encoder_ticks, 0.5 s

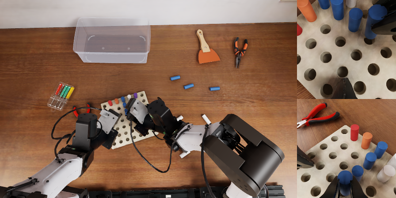R joints 43 110 39 39 -16 -10, 295 89 55, 40 75 -52, 88 -48 -2, 12. L joints -12 76 14 12 13 17, 261 154 29, 54 -35 -76, -54 -84 1, 0. Camera 68 29 794, 37 -2 -93, -3 -100 1
2539,3305,2488,2492,1864,1937,12,1910,2915,2212,2180,2198,2239,0

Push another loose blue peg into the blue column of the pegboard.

2547,3300,2486,2499,1873,1940,0,1910,2923,2203,2172,2192,2243,0
